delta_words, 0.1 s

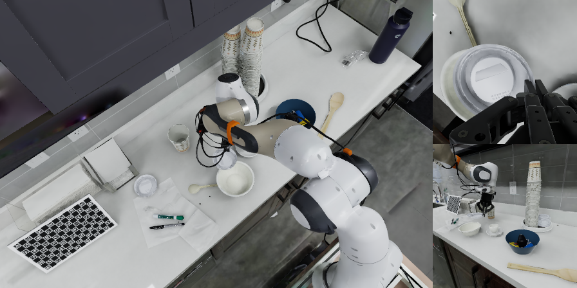R -10 1126 529, -4 96 -29, 15 29 94, 6. Camera 1241, -4 90 44, 100 5 0

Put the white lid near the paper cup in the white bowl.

R right 26 near 34 tipaway 3 cw 1 tipright 1 close 6
